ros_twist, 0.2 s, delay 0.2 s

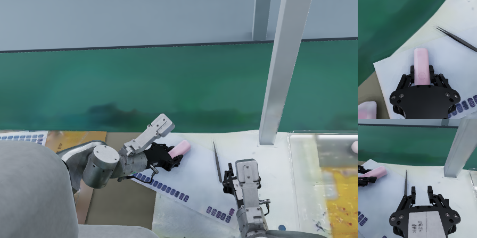R 335 -214 68, 91 17 -37, 19 -98 0, 25. L 394 -41 22, 50 -49 -71, -70 -71 0, 29. Camera 4 -198 830, 52 16 -84, 9 -99 -13

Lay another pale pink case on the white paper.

right_twist: {linear: {x: 0.000, y: 0.000, z: 0.000}, angular: {x: 0.00, y: 0.00, z: 0.00}}
right_gripper: {position: 0.026}
left_twist: {linear: {x: 0.001, y: -0.001, z: 0.018}, angular: {x: -0.01, y: -0.02, z: 0.00}}
left_gripper: {position: 0.049}
